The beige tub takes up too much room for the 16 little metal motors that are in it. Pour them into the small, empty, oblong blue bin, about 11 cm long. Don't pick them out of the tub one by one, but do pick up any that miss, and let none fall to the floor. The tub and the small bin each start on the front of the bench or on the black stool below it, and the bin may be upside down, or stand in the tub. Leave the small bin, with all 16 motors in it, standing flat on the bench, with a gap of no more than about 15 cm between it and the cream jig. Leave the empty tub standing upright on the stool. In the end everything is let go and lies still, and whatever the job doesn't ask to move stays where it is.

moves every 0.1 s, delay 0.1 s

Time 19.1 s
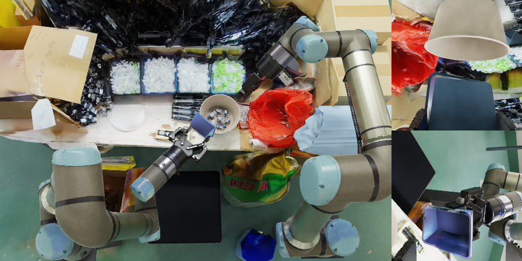C573 R529774358439548438468413463087 L508799342562526574423507563070

R446523479486491503500
R467515486492495502500
R486507494496498501500
R497502498
hold
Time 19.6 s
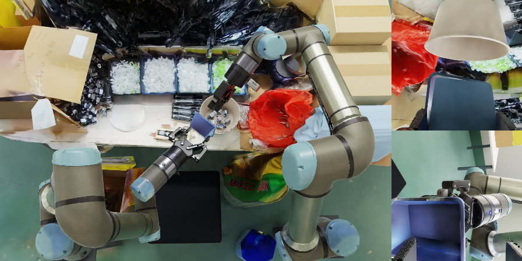C573 R514780352442537427474407473087 L508799342562526574423507563070

hold
hold
R497502495501499500460
R494503491502498501460
R495503492501499501460
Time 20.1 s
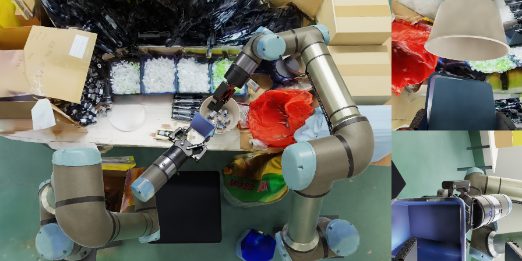C573 R513781351443538427475407472070 L508799342562526574423507563070

R496501493501499501460
R496501492501499500476
R495501491502499501483
R495502492501500500495
R495502494
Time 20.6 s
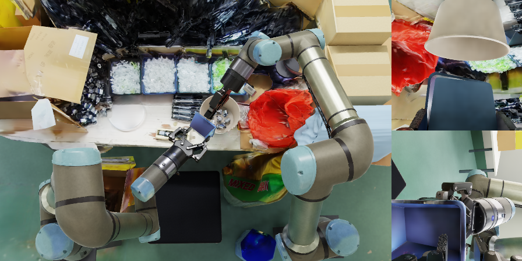C573 R511782348443538427476408470029 L508799342562526574423507563070

R495502494
R496501494
R497501495
R497501495
R497501496
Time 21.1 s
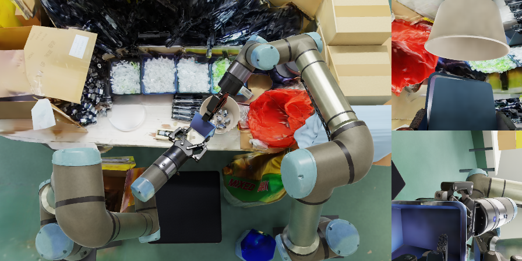C573 R509783345444538427476408470029 L508799342562526574423507563070

R497501495
R498501496
R498501496
R498500498
R498500498
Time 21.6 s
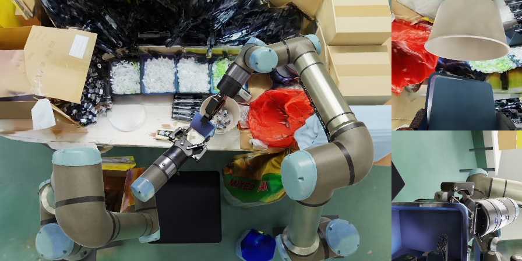C573 R508784344444538427476408470029 L508799342562526574423507563070

R499499498
R499500497
R499500497
R498500498
R498500498
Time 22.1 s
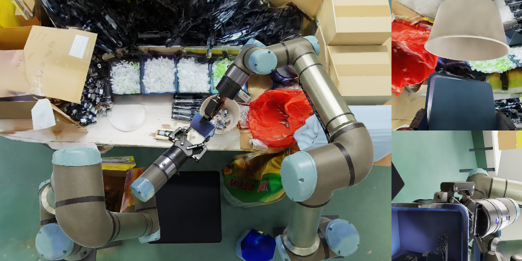C573 R508784343444538427476408470029 L508799342562526574423507563070

R498500498
R499500498
R499499498
R498500497
R498500497
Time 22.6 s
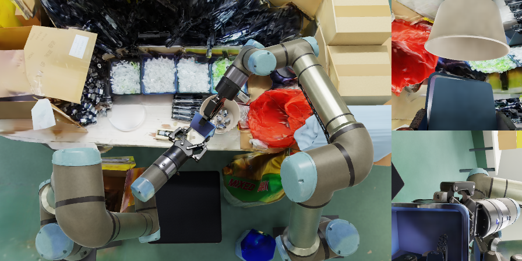C573 R507785342444538427476408470029 L508799342562526574423507563070

R499500498
R500499499501500500470
R500499499501500500470
R500498499500500500471
R500499500500500500488
